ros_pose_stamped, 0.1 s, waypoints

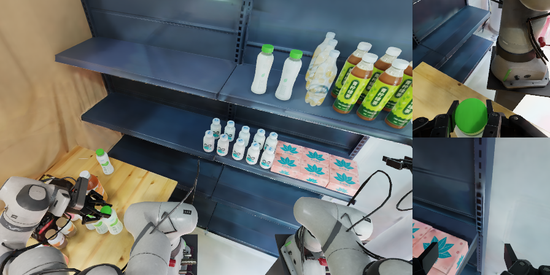R 240 -657 413, 85 0 -53, 0 -100 0, 88. L 80 549 254, 13 -68 -73, -99 -17 -1, 40. Camera -352 166 1118, 71 -2 -71, -1 -100 2
right_pose: {position: {x: 0.2396, y: -0.6566, z: 0.4131}, orientation: {x: -0.873, y: 0.001, z: -0.487, w: 0.000}}
right_gripper: {position: 0.0884}
left_pose: {position: {x: 0.0801, y: 0.5490, z: 0.2543}, orientation: {x: 0.709, y: -0.600, z: 0.288, w: 0.234}}
left_gripper: {position: 0.0404}

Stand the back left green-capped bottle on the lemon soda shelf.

left_pose: {position: {x: 0.0747, y: 0.5405, z: 0.2730}, orientation: {x: 0.712, y: -0.592, z: 0.290, w: 0.243}}
left_gripper: {position: 0.0009}
